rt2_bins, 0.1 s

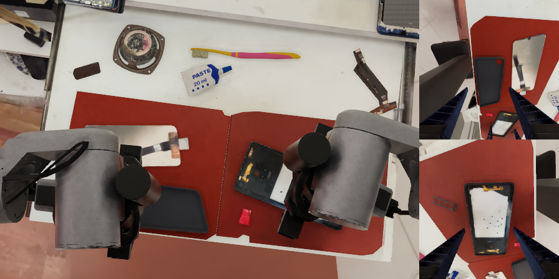R 267 -152 22, 1 0 -100, -93 37 -1, 103. L 237 99 59, 0 0 -100, 99 -11 0, 88. Camera 186 -13 962, 16 0 -99, -1 -100 0

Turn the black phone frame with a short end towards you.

0 128 127 128 128 128 128 1 128 128 128 128 128 128 35
